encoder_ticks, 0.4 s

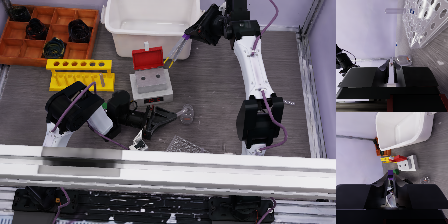R joints 8 108 112 -45 -30 46, 462 -127 302, 58 60 -55, -11 -61 -78, 14. L joints -38 127 45 72 62 98, 279 -81 84, -17 -98 -7, 0 7 -100, 10. Camera -391 -88 1284, 50 2 -87, 5 -100 0
2138,3272,3319,1538,1705,2571,14,1615,3489,2564,2866,2750,3160,10

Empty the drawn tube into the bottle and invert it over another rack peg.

2138,3272,3319,1538,1705,2571,12,1620,3414,2581,2723,2750,2975,0
